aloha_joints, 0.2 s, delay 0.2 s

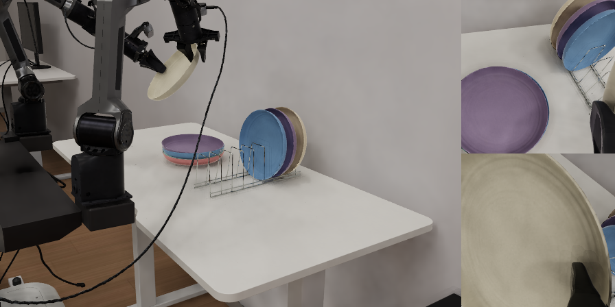R joints 40 102 -94 0 46 -7, 377 16 350, 45 41 -79, 71 -71 4, 28. L joints -6 75 -41 -73 25 70, 349 186 302, 66 -48 -58, -38 -88 28, 3. Camera -292 -1201 498, 51 81 -29, 84 -54 0
[-0.099, 1.309, -0.716, -1.278, 0.434, 1.215, 0.03, 0.702, 1.779, -1.633, 0.000, 0.795, -0.116, 0.28]

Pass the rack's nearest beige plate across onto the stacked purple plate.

[-0.097, 1.305, -0.721, -1.266, 0.437, 1.228, 0.00, 0.686, 1.679, -1.607, 0.010, 0.890, -0.138, 0.30]
